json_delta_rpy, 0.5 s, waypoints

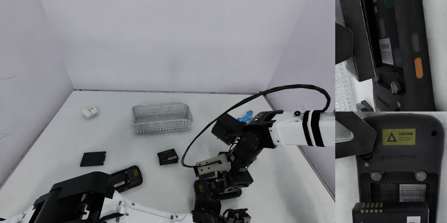R 190 -178 59, -7 17 -98, 99 16 -4, 50. L 156 -114 36, 87 -14 -48, -47 7 -88, 0. Camera -86 4 589, 76 0 -65, 2 -100 2

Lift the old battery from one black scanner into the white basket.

{"right": {"position": {"x": 3.8, "y": 2.8, "z": 6.7}, "rotation": {"roll": 0.8, "pitch": -1.0, "yaw": 0.4}, "grip": 0.42}, "left": {"position": {"x": -1.8, "y": 1.6, "z": -4.7}, "rotation": {"roll": 0.8, "pitch": 1.0, "yaw": -0.4}}}
